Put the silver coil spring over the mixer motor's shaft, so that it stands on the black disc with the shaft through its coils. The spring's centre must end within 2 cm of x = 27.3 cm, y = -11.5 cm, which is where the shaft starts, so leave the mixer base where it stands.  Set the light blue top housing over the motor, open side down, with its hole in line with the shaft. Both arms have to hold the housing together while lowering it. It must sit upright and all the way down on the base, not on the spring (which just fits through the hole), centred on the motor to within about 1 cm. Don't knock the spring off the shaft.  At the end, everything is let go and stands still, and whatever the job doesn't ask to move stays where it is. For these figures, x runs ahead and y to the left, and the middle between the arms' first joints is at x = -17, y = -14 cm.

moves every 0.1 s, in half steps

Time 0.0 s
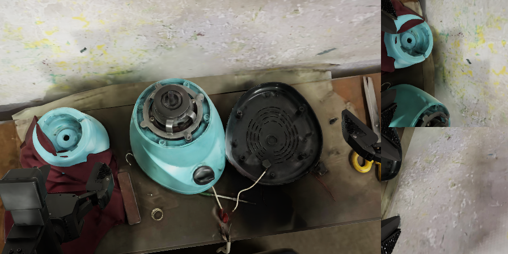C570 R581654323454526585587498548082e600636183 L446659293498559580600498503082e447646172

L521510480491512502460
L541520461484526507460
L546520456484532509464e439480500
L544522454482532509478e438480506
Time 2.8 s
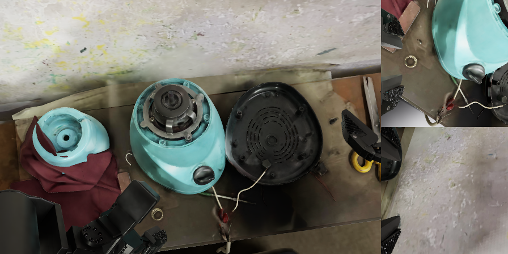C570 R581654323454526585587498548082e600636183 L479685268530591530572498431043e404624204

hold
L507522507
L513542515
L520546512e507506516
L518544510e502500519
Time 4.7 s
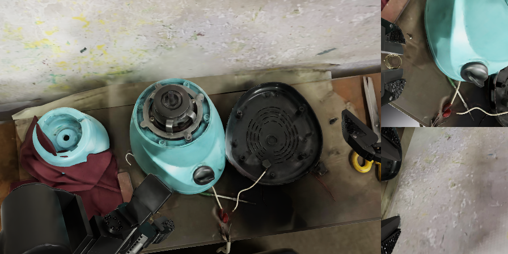C570 R581654323454526585587498548082e600636183 L483692272530591529572498431022e406624211

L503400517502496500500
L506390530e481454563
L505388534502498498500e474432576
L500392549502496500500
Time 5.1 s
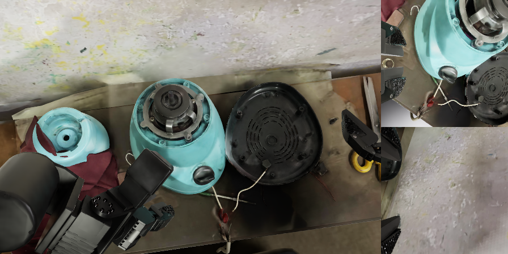C570 R581654323454526585587498548082e600636183 L485670277530591530574498433018e404618221

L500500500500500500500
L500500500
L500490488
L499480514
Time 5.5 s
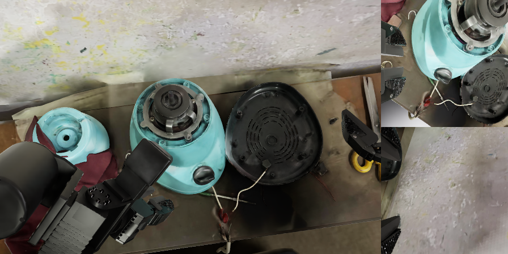C570 R581654323454526585587498548082e600636183 L485668278530591530574498433017e403616224

hold
hold
hold
L493524484500500500525
L484548468500500500525
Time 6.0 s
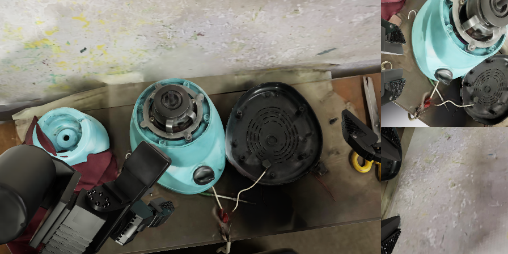C570 R581654323454526585587498548082e600636183 L484671276530590530574498433028e403616222

L478554459498502502519
L486536471498502500508e481488461
L488528479e480480469
L486528481
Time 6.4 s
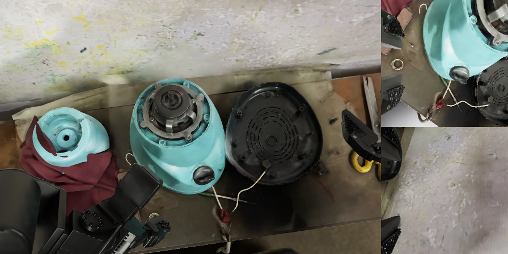C570 R581654323454526585587498548082e600636183 L481678271530591530573498432042e400616213

L490528478
L493522482
L493518486500500502500
L494514489e490484490
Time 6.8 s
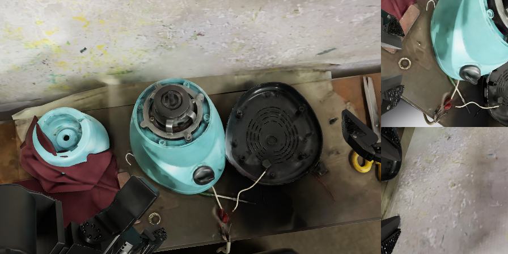C570 R581654323454526585587498548082e600636183 L479683268530591529573498432042e399615208

L496512489e489482492
L496510491
L495510493502502500500
L498512489
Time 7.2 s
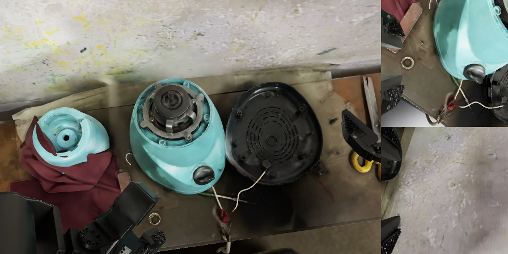C570 R581654323454526585587498548082e600636183 L478685267530591530573499432042e397613207

L498510491
L499504494
hold
hold
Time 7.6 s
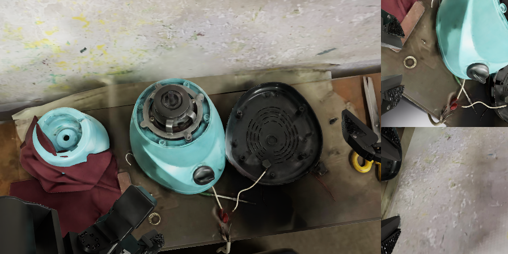C570 R581654323454526585587498548082e600636183 L478685266530591530573499431042e397613206

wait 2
L507522507
L513542515
L518548512
L516546510
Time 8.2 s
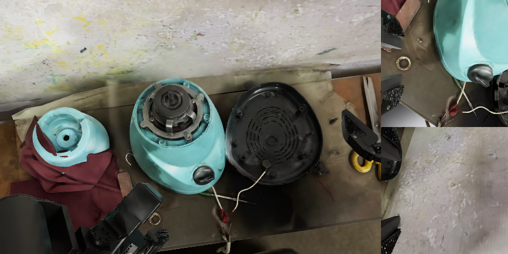C570 R581654323454526585587498548082e600636183 L480692269529591530573499431042e400617207

L514538509
L513532507
L509524506
L507520504
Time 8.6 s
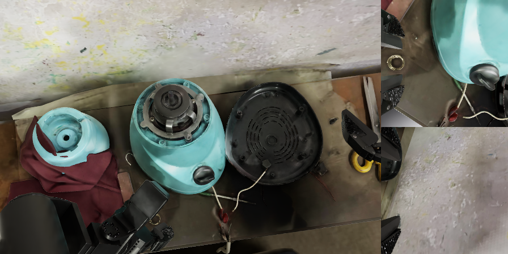C570 R581654323454526585587498548082e600636183 L482699271529591530573499431042e402621208

L504510503498500500475
L504504499498500500475
L500500500500500500480
L500500502500500500491
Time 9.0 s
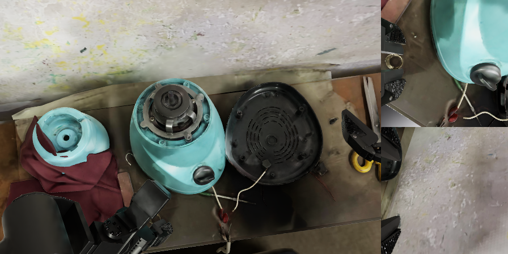C570 R581654323454526585587498548082e600636183 L482699271530591529573498431023e403621209

L500500500500500500494
L500500500500500500494
L500500500500500500494
L500470502500500500504
L500442502
L500412512502498500500
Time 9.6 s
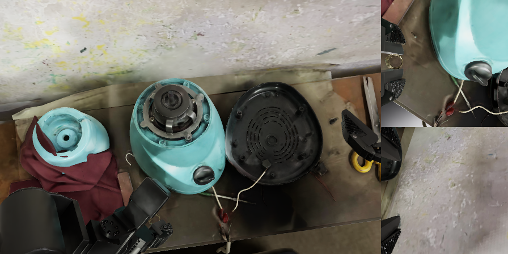C570 R581654323454526585587498548082e600636183 L482692270530591528573498432023e402620211

L500398518
L506388532504496499500
L506384542
L508388553502498500500
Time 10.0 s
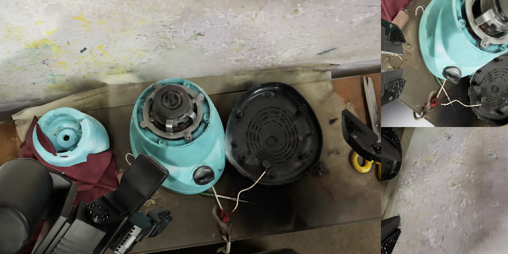C570 R581654323454526585587498548082e600636183 L483670275529591530575498434023e402615221

L511394564502498500500
L513402576
L514406582502496500500
L516414591e520424584
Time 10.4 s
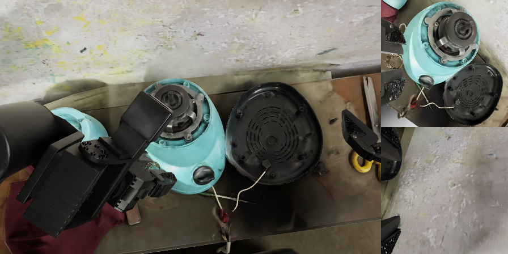C570 R581654323454526585587498548082e600636183 L486651289529591530576497435023e405605238

L517422595e525422579
L513442586504498501500
L513460574
L514470562500498500500
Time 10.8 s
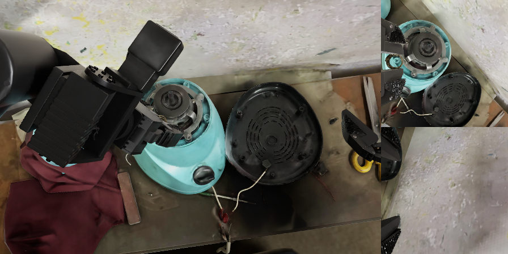C570 R581654323454526585587498548082e600636183 L489641306528591532577498437023e410595250

L509478547e520464531
L508488538e516470524
L504496542
L507498536
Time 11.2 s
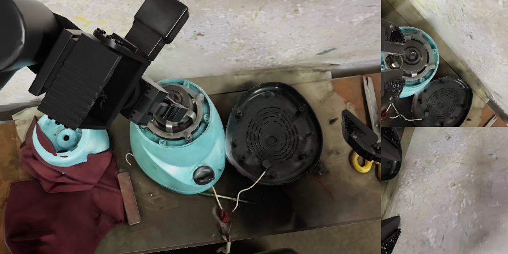C570 R581654323454526585587498548082e600636183 L491639314528591531578498437023e414590255

L507498528
L505496524500498500500
L504496519e506478509
L503498517e503474507
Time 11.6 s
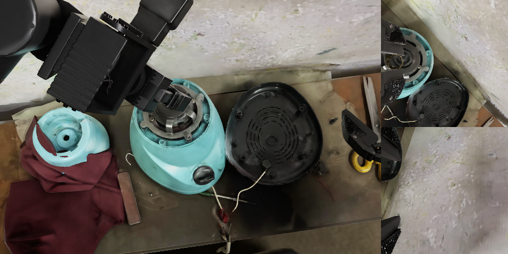C570 R581654323454526585587498548082e600636183 L492639318528591531578497438023e417589258

L499496516
L499498516
L503498515
L503498513
